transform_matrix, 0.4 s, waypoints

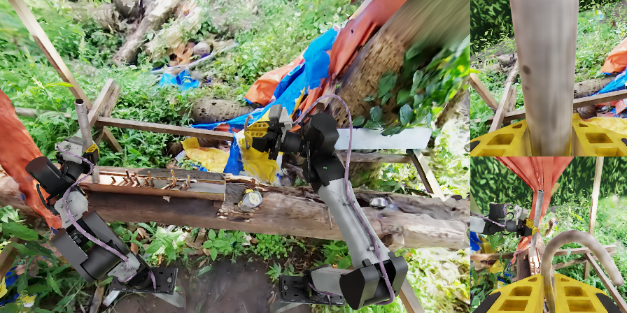R 304 -35 438, 24 97 0, 97 -24 1, 7. L 353 487 260, 99 -8 -14, -11 -97 -22, 26. Camera -135 -11 971, 56 1 -83, 6 -100 2
right matrix: -0.007 0.971 0.240 0.304 0.004 -0.240 0.971 -0.035 1.000 0.008 -0.002 0.438; gripper: 0.007
left matrix: 0.118 -0.105 0.987 0.353 -0.229 -0.971 -0.076 0.487 0.966 -0.217 -0.139 0.260; gripper: 0.026

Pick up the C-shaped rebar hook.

right gripper: 0.000
left matrix: 0.140 -0.107 0.984 0.352 -0.209 -0.975 -0.076 0.487 0.968 -0.195 -0.159 0.254; gripper: 0.056
